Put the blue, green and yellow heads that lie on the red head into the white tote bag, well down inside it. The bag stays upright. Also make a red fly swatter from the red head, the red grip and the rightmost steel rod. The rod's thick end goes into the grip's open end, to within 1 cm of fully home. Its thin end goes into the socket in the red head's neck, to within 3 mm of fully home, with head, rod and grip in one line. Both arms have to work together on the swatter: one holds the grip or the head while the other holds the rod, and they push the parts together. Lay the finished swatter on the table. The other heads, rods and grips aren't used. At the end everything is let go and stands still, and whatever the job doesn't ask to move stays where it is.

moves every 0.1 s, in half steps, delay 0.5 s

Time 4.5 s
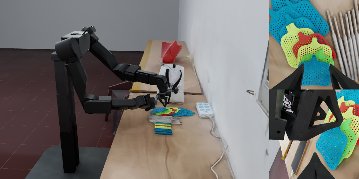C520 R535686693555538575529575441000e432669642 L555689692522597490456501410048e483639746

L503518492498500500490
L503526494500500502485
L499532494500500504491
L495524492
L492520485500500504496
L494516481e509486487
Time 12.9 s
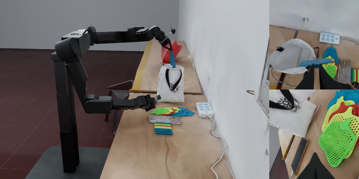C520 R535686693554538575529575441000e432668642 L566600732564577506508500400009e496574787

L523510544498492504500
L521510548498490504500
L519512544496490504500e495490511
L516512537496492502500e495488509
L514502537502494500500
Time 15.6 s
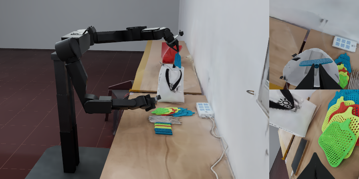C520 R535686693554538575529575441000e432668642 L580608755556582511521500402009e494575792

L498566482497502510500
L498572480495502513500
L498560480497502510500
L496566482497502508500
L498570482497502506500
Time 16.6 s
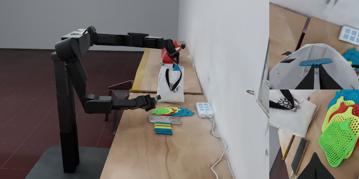C520 R535686693554538575529575441000e432668642 L581633757544589510522500402009e495585789

L496554480
L490548481499504506500
L492538483499502506500
L496532480
L496534478e500528484
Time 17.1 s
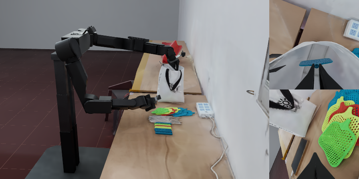C520 R535686693554538575529575441000e432668642 L581648757541591510522500403009e496592787

L492538479497504506500
L494534483
L496528484
L496526482
L494530481
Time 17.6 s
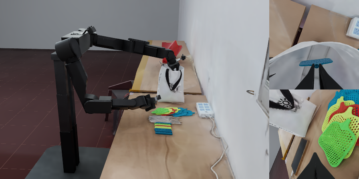C520 R535686693554538575529575441000e432668642 L581653757539592509522500402009e496595786

L494526481
L494518483
L494514483
L496512480
L494512481
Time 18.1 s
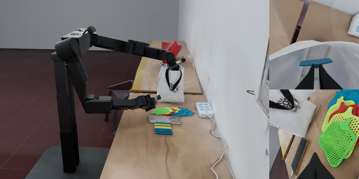C520 R535686693554538575529575441000e432668642 L581657757538592509522501402009e496598785

L494512483
L494512483
L497506488
L499500492
hold
hold
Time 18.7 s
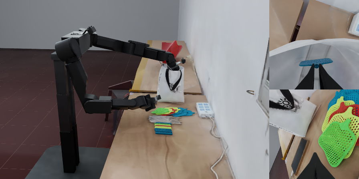C520 R535686693554538575529575441000e432668642 L580659756537592508522500402009e496599784

hold
L500500500500500500518
L500500500500500500518
L500500500500500500512
hold
hold
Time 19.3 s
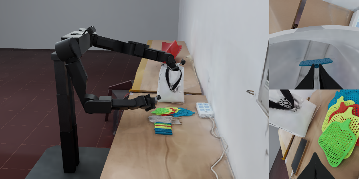C520 R535686693554538575529575441000e432668642 L580660755537593508521500402009e496599784

hold
hold
L500454500
L500406500500500496500
L510364499503502488500
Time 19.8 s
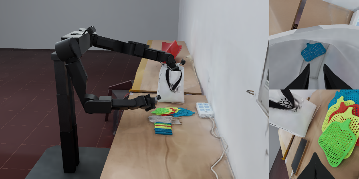C520 R535686693554538575529575441000e432668642 L580660755537593508521500402026e496599784

L513348509503502486500
L505364512505500487500
L499376510507500485500
L495378494506502479500
L491378487507504475500
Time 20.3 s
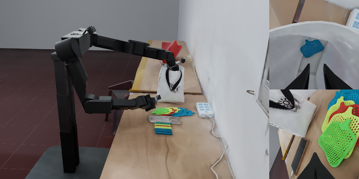C520 R535686693554538575529575441000e432668642 L580644752538592507521498402026e496593785

L484412465506508481500
L481444448505512485500
L483472455503510492500
L482490446504512496500
L483496431504512498500
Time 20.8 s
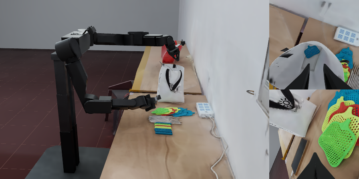C520 R535686693554538575529575441000e432668642 L579618751549587510522499402026e496581788

L479500416502516498500
L484498441502512498500
L485504449502512498500
L484510445502512500500
L478518428502514500500
